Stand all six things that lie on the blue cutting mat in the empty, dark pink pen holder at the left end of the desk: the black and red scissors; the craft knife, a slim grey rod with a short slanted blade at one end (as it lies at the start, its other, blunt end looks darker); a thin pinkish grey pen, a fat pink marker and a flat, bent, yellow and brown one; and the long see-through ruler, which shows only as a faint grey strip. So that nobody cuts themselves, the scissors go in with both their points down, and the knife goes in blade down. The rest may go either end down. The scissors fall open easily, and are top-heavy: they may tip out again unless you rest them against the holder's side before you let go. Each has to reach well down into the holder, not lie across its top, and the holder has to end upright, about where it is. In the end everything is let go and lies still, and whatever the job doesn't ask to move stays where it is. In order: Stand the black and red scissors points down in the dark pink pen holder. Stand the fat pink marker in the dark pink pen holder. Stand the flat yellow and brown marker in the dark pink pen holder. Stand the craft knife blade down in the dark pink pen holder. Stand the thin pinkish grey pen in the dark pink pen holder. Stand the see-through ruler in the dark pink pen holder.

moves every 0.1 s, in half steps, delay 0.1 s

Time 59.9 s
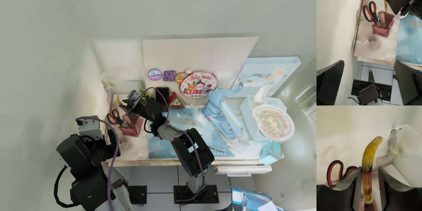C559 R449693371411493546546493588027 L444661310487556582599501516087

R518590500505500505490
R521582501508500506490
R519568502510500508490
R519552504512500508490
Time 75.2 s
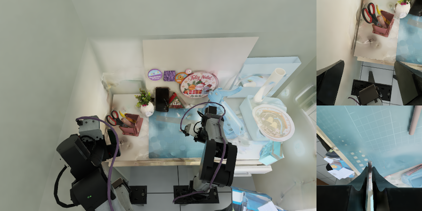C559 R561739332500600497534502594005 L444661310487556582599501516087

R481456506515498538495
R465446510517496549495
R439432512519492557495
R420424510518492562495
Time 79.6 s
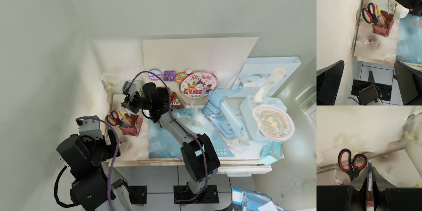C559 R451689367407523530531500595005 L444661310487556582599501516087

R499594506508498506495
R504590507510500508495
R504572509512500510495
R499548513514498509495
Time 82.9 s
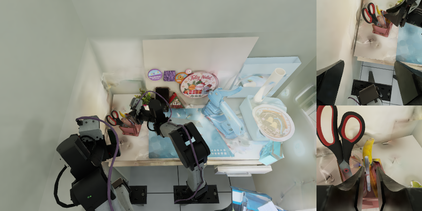C559 R453717367406519530530498595020 L444661310487556582599501516087

hold
hold
R526492490
R553488482
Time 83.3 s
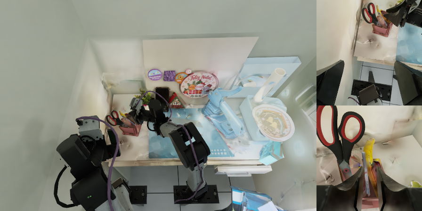C559 R454717367406519530530498595021 L444661310487556582599501516087

R577488470499500494516
R585476467503500493516
R576476462504496489510
R573498459497494476514
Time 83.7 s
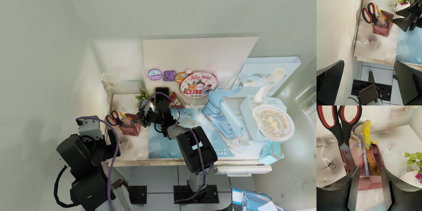C559 R467715364408521532533497595036 L444661310487556582599501516087

R571516459489494461513
R575526459483494453511
R578526462482494447500
R581522469483496444500
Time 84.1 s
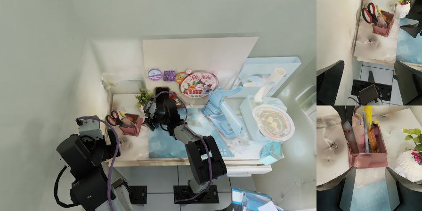C559 R477717360412539529530496595052 L444661310487556582599501516087

R588524470483498442500
R593528469482500440500
R595528468482500438500
R598524470484500438500
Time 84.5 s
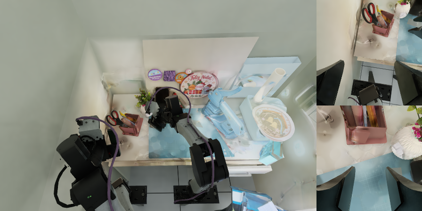C559 R488721358425561526528495596052 L444661310487556582599501516087

R598524472484500438500
R601526475482500438500
R603530477480500437500
R604536481477500435500
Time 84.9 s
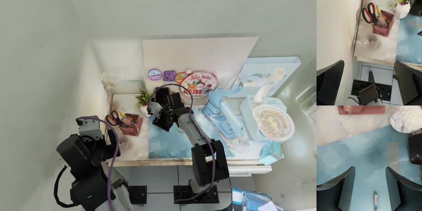C559 R499723358442578524527490596052 L444661310487556582599501516087

R604538481475500436500
R604536481475500436500
R605532483475500436500
R605532484477500435500
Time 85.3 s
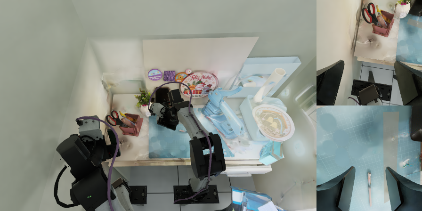C559 R511728359465592519525490596052 L444661310487556582599501516087

R602530487478498437500
R580520484481498451500
R568520483483498459500
R557522481484500467500
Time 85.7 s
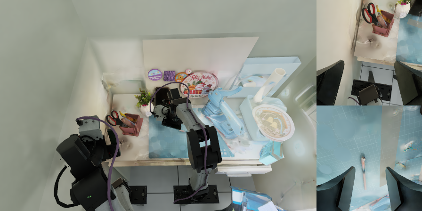C559 R520733360484598514523490597052 L444661310487556582599501516087

R553524482485500471500
R549524483486500474500
R541516483487498478500
R532516480488498482500
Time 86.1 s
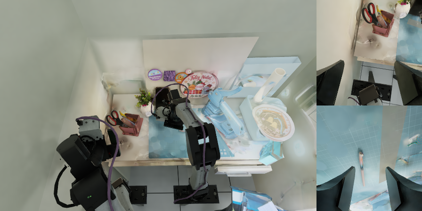C559 R524736360492599512523490597052 L444661310487556582599501516087

R526520478489498486500
R523522476489498486500
R522528472489500488500
R524528472489500488500
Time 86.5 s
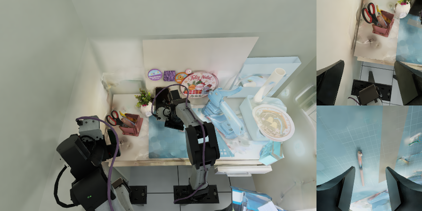C559 R525738360493599512522490597052 L444661310487556582599501516087

R522526472489500488500
R521518477489500488500
R520512479489500488500
R520510479489500488500
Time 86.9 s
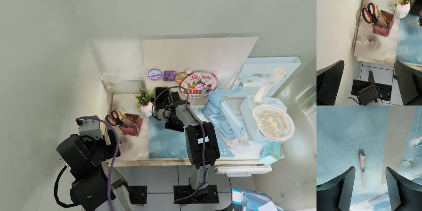C559 R525740360494599512522490597052 L444661310487556582599501516087

R522510479489500488500
R521510477489500488500
R518510478490498490500
R514506478490498492500
